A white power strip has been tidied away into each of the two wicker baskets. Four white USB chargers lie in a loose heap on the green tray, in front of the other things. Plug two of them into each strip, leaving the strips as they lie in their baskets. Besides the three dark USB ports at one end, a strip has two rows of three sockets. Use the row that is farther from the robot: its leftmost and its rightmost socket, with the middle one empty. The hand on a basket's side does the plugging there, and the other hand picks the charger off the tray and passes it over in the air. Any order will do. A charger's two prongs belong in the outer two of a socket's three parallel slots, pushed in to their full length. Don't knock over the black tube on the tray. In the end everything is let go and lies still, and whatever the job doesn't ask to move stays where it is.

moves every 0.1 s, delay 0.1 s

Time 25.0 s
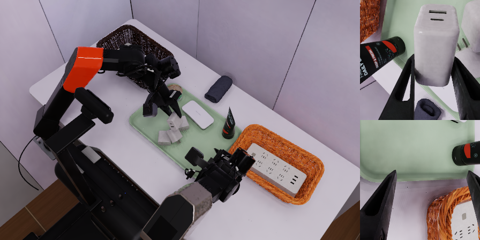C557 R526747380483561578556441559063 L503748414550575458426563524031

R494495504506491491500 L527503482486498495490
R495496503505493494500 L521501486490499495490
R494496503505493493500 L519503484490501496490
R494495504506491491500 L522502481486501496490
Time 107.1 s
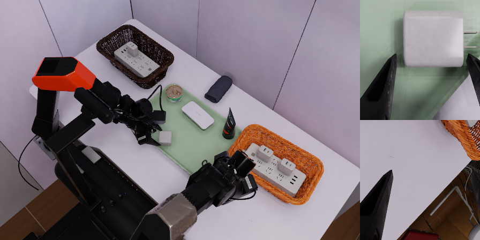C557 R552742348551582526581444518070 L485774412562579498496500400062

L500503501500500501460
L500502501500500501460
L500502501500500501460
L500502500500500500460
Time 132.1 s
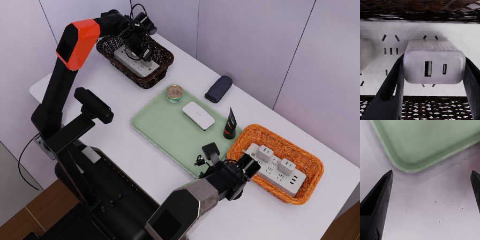C557 R529754372484574566593488535070 L468762500526593528573500432047

L500500500500500500517
L500499500500500500517
L500499500500500500514
L501500500
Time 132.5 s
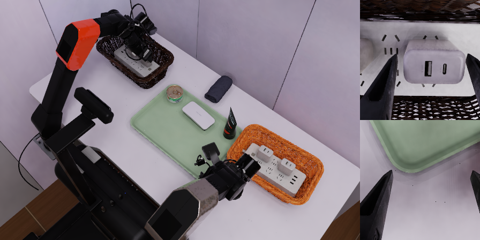C557 R529754372484574566593488535070 L468762500526593528573500432062

L499491498
L498481498
L498471497501500498500
L497466496503500497500
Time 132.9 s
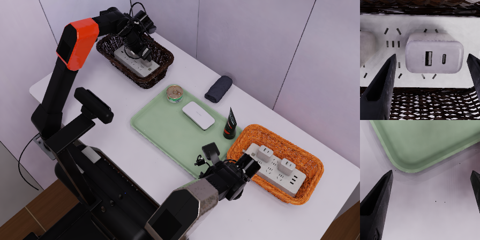C557 R529754372484574566593488535070 L467757499525593528573501432063

L494461491506500494500
L492456488510500490500
L488457485511501489500
L485460484510500490500
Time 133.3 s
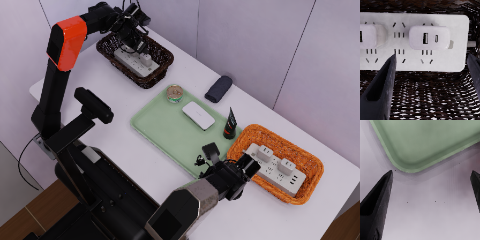C557 R529754372484574566593488535070 L464743496534587537573500432063

L490476489506500494500
L497489494502501497500
L500498498
hold
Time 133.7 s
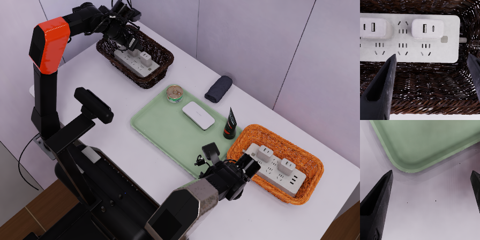C557 R529754372484574566593488535070 L461736494539582542573500432063

hold
hold
hold
hold
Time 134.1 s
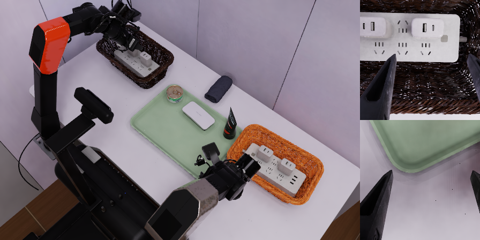C557 R529754372484574566593488535070 L461737494539582542573500432063

hold
hold
hold
hold
